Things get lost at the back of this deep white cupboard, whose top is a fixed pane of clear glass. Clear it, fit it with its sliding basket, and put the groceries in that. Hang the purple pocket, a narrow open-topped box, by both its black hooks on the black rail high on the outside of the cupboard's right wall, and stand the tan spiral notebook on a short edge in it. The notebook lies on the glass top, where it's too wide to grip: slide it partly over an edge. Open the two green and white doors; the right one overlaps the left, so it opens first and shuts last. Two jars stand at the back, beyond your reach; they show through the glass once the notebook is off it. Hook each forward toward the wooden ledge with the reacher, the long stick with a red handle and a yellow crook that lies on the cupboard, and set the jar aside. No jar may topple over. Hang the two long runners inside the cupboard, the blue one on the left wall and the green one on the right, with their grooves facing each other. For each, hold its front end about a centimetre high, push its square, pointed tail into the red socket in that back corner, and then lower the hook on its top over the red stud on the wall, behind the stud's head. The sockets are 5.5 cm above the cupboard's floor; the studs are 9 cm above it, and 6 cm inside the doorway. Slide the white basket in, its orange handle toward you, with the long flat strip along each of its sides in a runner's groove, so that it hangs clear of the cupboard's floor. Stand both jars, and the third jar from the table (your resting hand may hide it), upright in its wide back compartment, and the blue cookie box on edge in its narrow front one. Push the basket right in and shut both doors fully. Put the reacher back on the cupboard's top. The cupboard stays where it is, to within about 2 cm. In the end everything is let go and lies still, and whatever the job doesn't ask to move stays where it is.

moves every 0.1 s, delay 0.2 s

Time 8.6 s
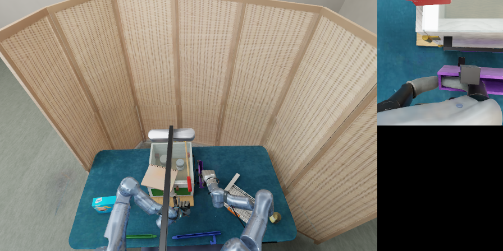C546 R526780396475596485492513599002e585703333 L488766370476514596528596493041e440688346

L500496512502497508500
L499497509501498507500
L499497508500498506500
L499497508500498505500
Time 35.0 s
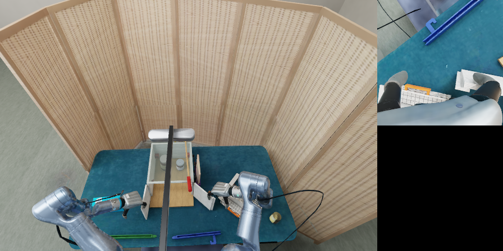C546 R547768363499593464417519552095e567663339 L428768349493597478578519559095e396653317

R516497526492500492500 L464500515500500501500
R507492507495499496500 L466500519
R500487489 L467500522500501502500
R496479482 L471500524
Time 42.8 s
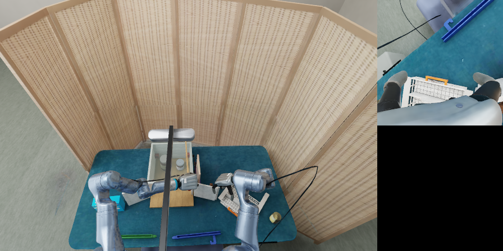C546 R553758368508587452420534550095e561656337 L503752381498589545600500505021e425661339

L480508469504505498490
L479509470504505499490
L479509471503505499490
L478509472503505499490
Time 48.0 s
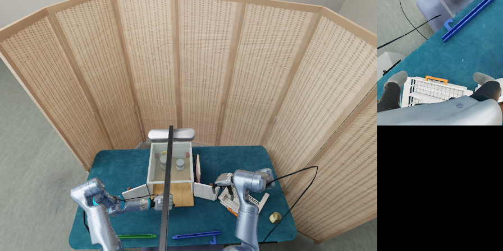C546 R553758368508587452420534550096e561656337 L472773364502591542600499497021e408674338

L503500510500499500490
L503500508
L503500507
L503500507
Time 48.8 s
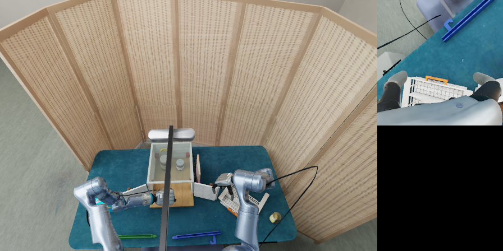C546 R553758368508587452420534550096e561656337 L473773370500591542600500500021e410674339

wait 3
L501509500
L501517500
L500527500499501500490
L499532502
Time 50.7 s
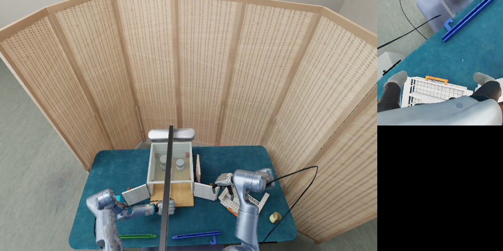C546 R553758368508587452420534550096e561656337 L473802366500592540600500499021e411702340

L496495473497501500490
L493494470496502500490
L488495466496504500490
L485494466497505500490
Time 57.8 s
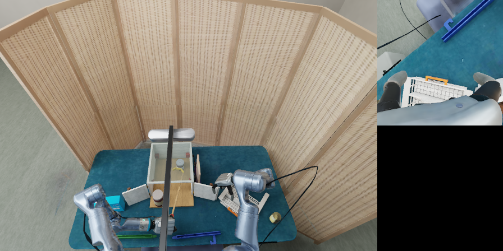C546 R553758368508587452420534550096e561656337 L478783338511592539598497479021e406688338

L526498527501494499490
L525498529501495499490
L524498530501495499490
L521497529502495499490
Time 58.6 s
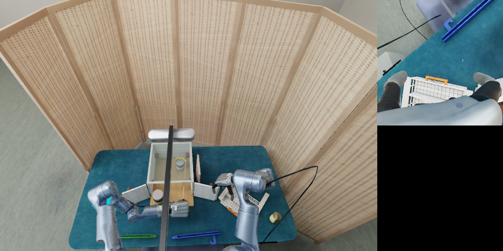C546 R553758368508587452420534550096e561656337 L494783357506592540600496494021e416690343

L508499511
L509498511501498499490
L507498509
L506498507
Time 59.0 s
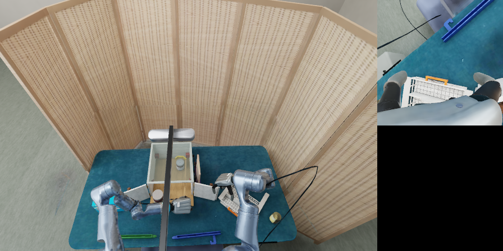C546 R553758368508587452420534550096e561656337 L497783362504592540600497497021e418690344

L506498507500499500490
L506499507
L506498507501499499490
L505498505
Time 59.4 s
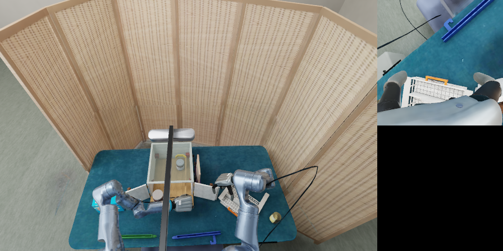C546 R553758368508587452420534550096e561656337 L499783365504591540600497499021e420690344

L503498503
L502498502
L502498502
L502498502
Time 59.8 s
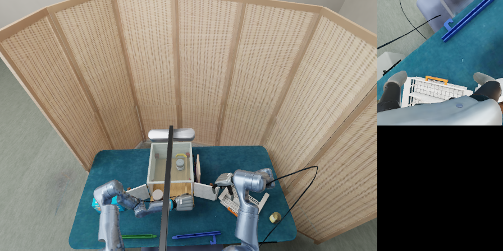C546 R553758368508587452420534550096e561656337 L500783366503591541600497499021e420691344

L502498501
L502498501
L502498501
L502498501
L502498501
L502498501
L502499501
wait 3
L501510502500500502490
L502520502499500503490
L500530501498500503490
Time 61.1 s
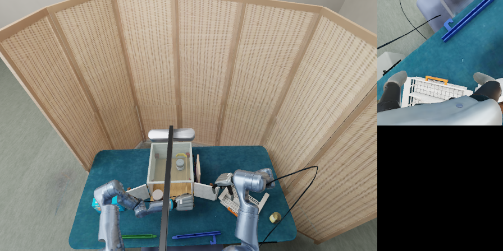C546 R553758368508587452420534550096e561656337 L501783367504591541600496499021e421692344

L499534502
L497532503
L497528503499499501490
L497517499
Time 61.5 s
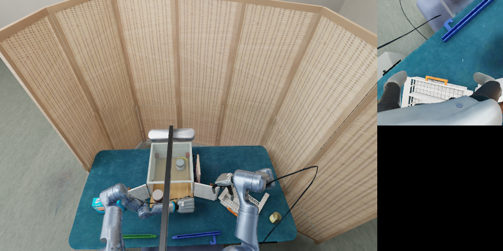C546 R553758368508587452420534550096e561656337 L502795366502592539600499499021e424699344

L496510494
L496504489
L497502485
L498499482
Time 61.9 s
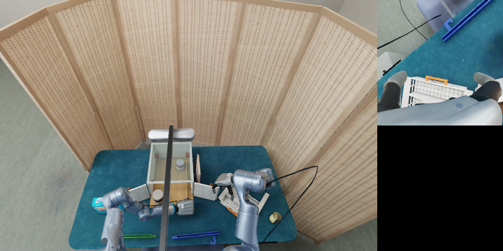C546 R553758368508587452420534550096e561656337 L501801365501592539600499500021e425705343

L498498480
L495495476497502499490
L491494473496504500490
L481495474497506501490
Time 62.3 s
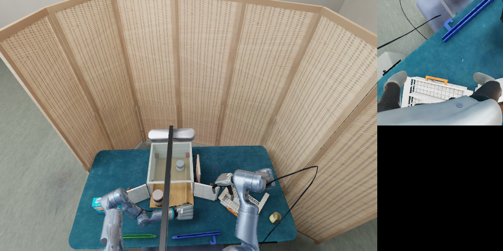C546 R553758368508587452420534550096e561656337 L500800359501592539600499499021e422705342

L475495474497508500490
L471496476497509501490
L471496477497509501490
L471497477497508501490
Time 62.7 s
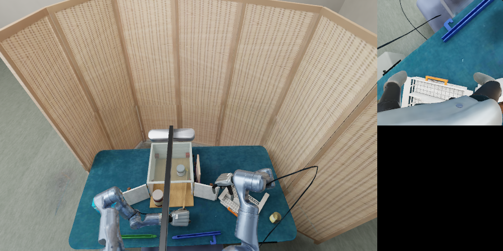C546 R553758368508587452420534550096e561656337 L493797348505594535599498489021e417701342

L471499478498508501490
L471501478499508501490
L470502478500508501490
L470502478499508501490
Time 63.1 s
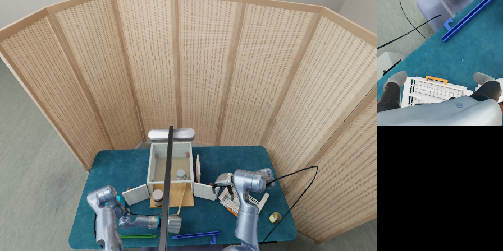C546 R553758368508587452420534550096e561656337 L483796339510594532597498476021e413697341

L470502479499508501490
L469501480500508501490
L468501480500508501490
L468501481499508501490
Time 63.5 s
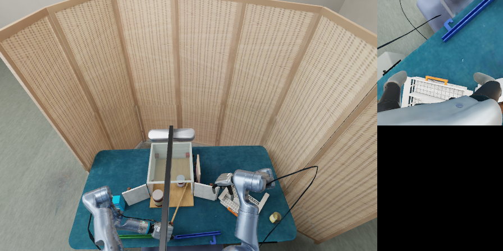C546 R553758368508587452420534550096e561656337 L472796330513594530593499464021e409696340

L469502481499508501490
L469501481500507501490
L468500480500507501490
L471500482499506501490
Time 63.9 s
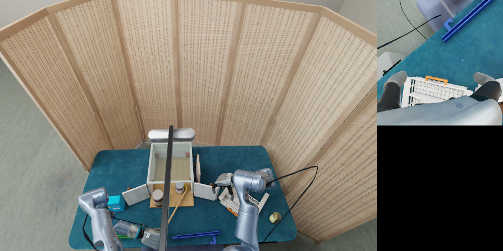C546 R553758368508587452420534550096e561656337 L461796321517594528588499452021e406695338

L475501486499505501490
L480501488499504501490
L487501493
L489500494500501500490
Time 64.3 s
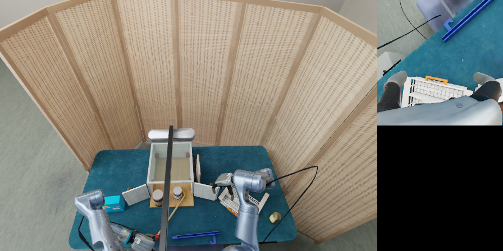C546 R553758368508587452420534550096e561656337 L452795315519595526584499445021e403696337

L489500493500502500490
L489500493
L491500495500502501490
L491500494
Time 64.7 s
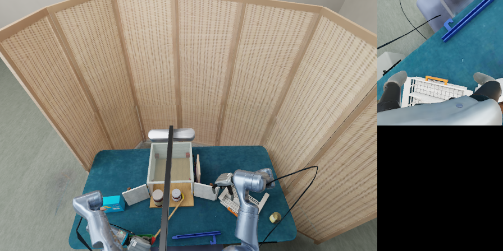C546 R553758368508587452420534550096e561656337 L447795312520595526582499443021e401696335

L492500494
L492500494499501500490
L492500495499502501490
L494501496
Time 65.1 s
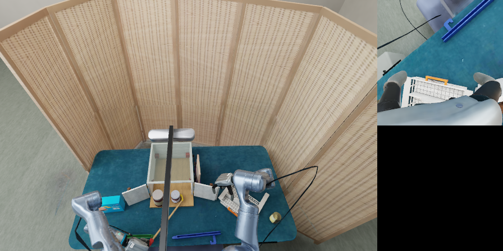C546 R553758368508587452420534550096e561656337 L445795310520595526581499441021e401696335

L496501497
L497500498
L498500498
L498500498
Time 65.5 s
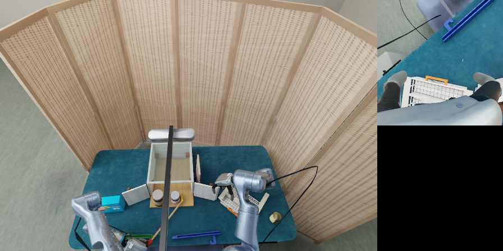C546 R553758368508587452420534550096e561656337 L443795309520595525580499440021e401696335

L498500498
L498500498
L498500498
L499501498
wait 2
L503500504
L506500508
L510500512499500500490
L511500513
R491509493503505504500 L507486508502500498490
R483518485505511507500 L502472502504500497490
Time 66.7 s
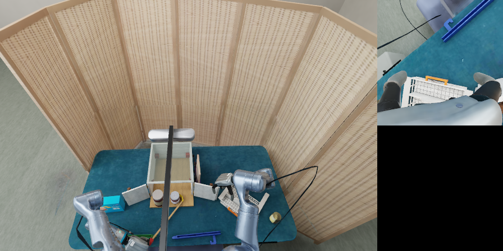C546 R553758368508587452420534550097e561656337 L445795312518596523580499440021e402695336

R481520481504514509484 L499465498504501496490
R482517486504513509484 L499463497505502495490
R486512490502510507493 L499470498504502496490
R483514489502511508500 L497476497503508495490
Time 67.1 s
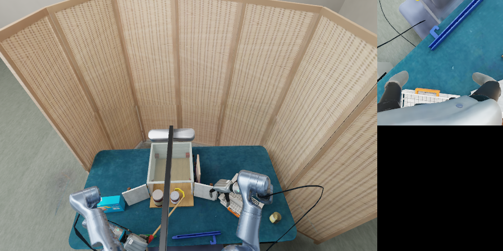C546 R547764362494591458424523561088e565657336 L445785312523593528579499438021e402687336

R477518487504513509500 L494479496505515494490
R475517487502514510500 L499474505506512495490
R477513493501512509500 L507469513505507496490
R479511495502511507500 L511467514503505496490
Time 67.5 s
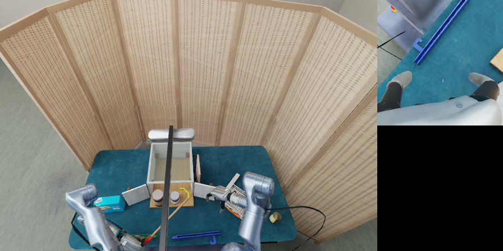C546 R539771357478591465433512573084e571664338 L443775310533590529569498428021e402679335

R474512497501513508500 L508474521502501497490
R469513500500515509500 L506480530503497497490
R467512505500516509500 L503487536503494498490
R467511507500516508500 L501492536502494498490
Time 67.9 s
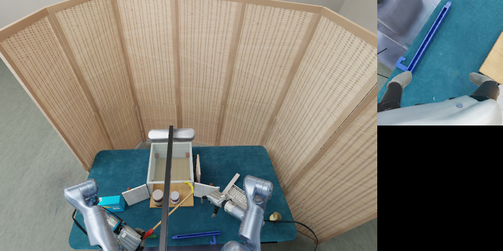C546 R530776356464589472445504584084e574677340 L446764317537588531566498425021e405671335

R469511512500516507500 L499496537502494499490
R470511514498516506500e488534504 L498498536501493499490
R471510518498517504500 L499498536501493500490
R472509520499517503500 L499497536500493500490
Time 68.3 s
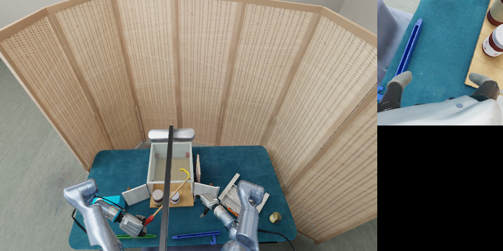C546 R517781359450585481465500594084e571692343 L445761331535587535573498432021e405670335

R472509521500516501500 L501495537500493500490
R472508521500516499500 L502494536500493500490
R472507521500516498500 L503492536500492501490
R472507521500515498500 L504491536500492501490
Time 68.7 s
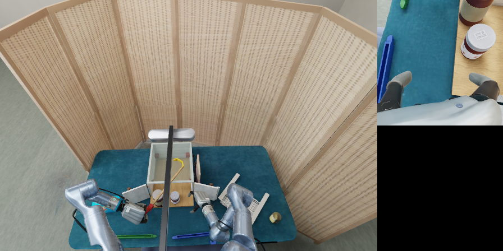C546 R506785367445583493487500599084e561703344 L444760346530588537581498441021e405672336

R472506521502514496500 L505489536500492501490
R471505520503514494500 L506489535500492501490
R470504519504514492500 L505489535500492501490
R470503519504513492500 L504490536499492501490
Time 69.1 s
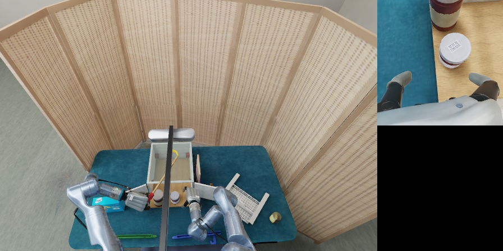C546 R495788376450587506508497600084e545711343 L445757359523590538588498452021e407672337

R482502509502507496500 L503492537499492501490
R493501501 L502493536500493501490
L501495523501496501490
L501497520501496500490
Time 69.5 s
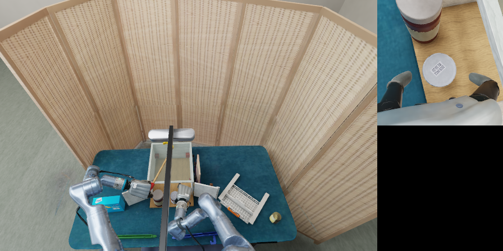C546 R486789382459590517521492597084e529715338 L446754373516592537593498463021e408672338

L501499520500495500490
Re493495500 L500499522501495500490
Re493494501 L500499516500497500490
L501503510
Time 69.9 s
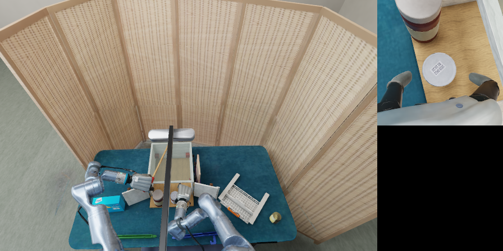C546 R486789382459590516521492597084e529715338 L445753381513592537595499470021e409675338

L501505506
L501506503501499499490
L501505503
L501506503
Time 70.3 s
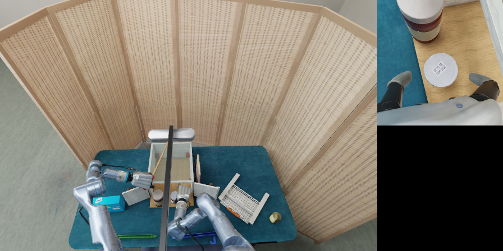C546 R485789381459590516521492597084e528714338 L445755384512592537596499472021e409678339

Re494495500 L501506503
Re493494500 L501504503
L501502502
L501501502
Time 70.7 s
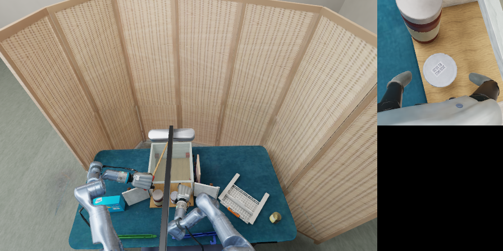C546 R485789382459590516521492597084e527713338 L445757385512592538596499472021e409680339

hold
hold
hold
R497508501 L500500501500499500528
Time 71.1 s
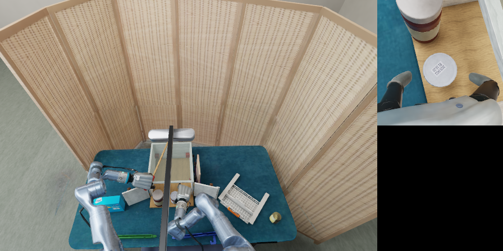C546 R486789382459590516521492597084e526712338 L445758385512592538596499472021e409681339

R493515501 L500500501500499500528
R490519500 L500500501500500500520
R490518501 L500499501501500500505
R495510500500500500460
R498504498500500500460
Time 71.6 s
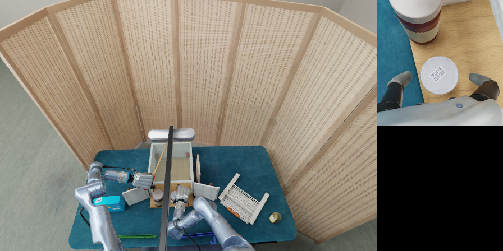C546 R483794383459590517522492597084e524715336 L445758385512592538596499473039e409681339

R499501499500500499460
R500500499500500499460
R500500499500500500460
R500500499500500500460
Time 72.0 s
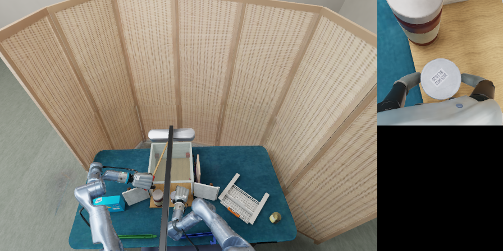C546 R482796383460590517521491597056e523717335 L445758385512592538596499473039e408681339

R500495496
R500491493
R500489494
R501492498e494491502
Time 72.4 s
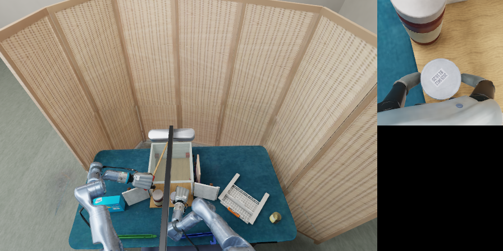C546 R482795381460590516521492597056e522716335 L445758385512592538596499473039e408681339

R500493499e493490502
R500493498
R500492497
R501492497
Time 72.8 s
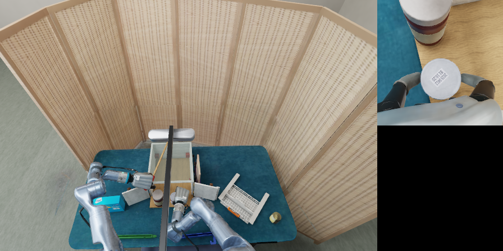C546 R482793379460590516521492597056e521714335 L445758385512592538596499473039e408680339

R500492498
R500493499
R500495500e496494501
R500497501e496495500
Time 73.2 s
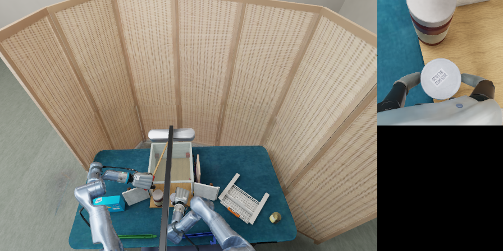C546 R482791378460590516521492597056e521712336 L445758385512592538596499473039e408680339

R500498501
R500498501
R500498501
R500498501
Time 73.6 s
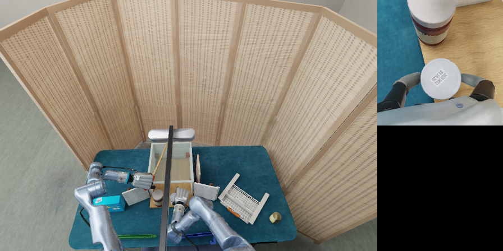C546 R482790378460590516521492597056e520711336 L445758385512592538596499473039e408680339

R500498501
R500498501
R500498502
R500498501
R500499501
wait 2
R505499499500494500490 L498487493500499500540
R511498497500489500490 L496473486500498500540
R515498496500488500490 L496472483499498499534
R517498494500486500490 L494481476500493498518
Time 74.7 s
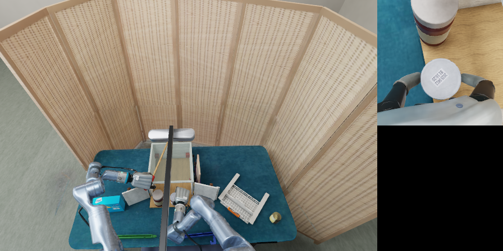C546 R484789377459590515516492598056e522710338 L445754384511591539597499474066e408676338

R520498492499483500490 L492485469502488496510
R525499488499482499490 L498498463501485495500
R526500484500482499490 L505510463500484495500
R526502479500485499490 L512522468498485497500
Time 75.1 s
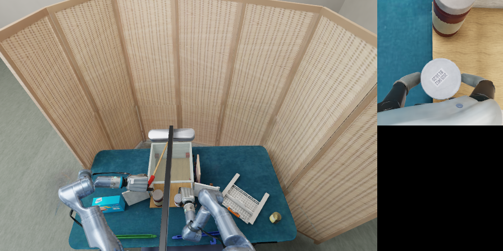C546 R491788375456590505495492600056e532705343 L442745376510588546599497485088e405662331

R525502477500489499490 L518526475498486499500
R525502477500494500490 L523528482499486500500
R525503478 L524530484498487500500
R527505480 L524531488498488500500
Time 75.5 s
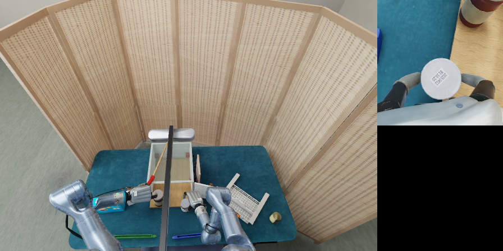C546 R501788367456590497476492597056e540704345 L447753367501586551600496506088e402660328

R529505483 L524531493498487501500
R533503491500499499490e527507497 L521532497499485500500
R534503495500497500490e531501498 L519531499499485499500
R534502497500497500490 L512531506500484498500
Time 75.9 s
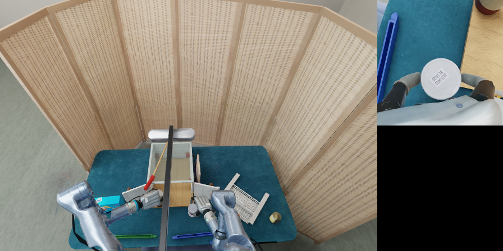C546 R512790360456590496474492596056e547709344 L454766366487585551596499526088e401672332

R531503495500497499490 L508526510501485498500
R520501497 L503517508501489498500
R515504495 L503505503501496498500
R512507493e519508493
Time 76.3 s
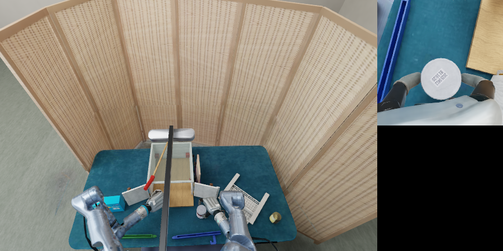C546 R525791359457590494471492595056e556709343 L457778368477585547589499546088e402691336

R512509492e520509492
R507506495
R503506498
R501508499
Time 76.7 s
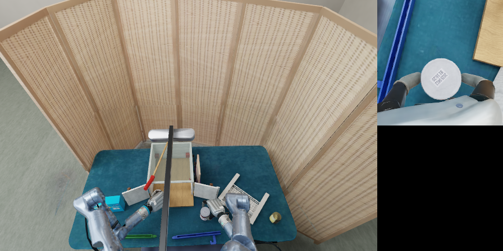C546 R530793357457590494471492595056e562712341 L458778369477585547588497548088e403694337

R500509499
R500509499
R500509499e507505496
R499508499e507505495
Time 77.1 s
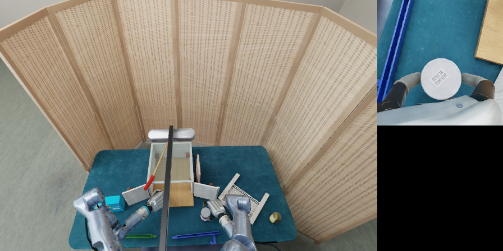C546 R530795357457590495470491595056e563713340 L458778369477585547588497548088e403694336

R499506499
R499503500
R499502499
hold
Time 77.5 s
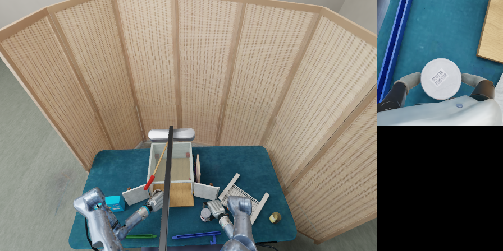C546 R531798357457590495470492595056e565715339 L458779369477585547588497548089e403694336

hold
R499501499500500500530 L500503512
R499501499500500500530 L501506523
R499500499500500500524 L499509525
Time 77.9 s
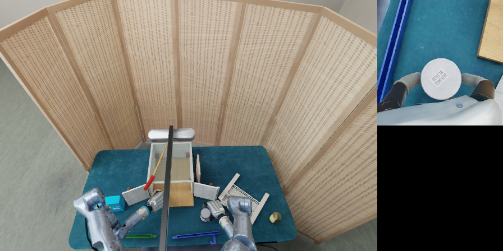C546 R530798357457590494470492595056e565715339 L458779369477585547588497548089e403694336

R500501499500500500506 L497512520
R507488498 L496515513
R515476498500500501500 L496515511
R513480500 L497510506
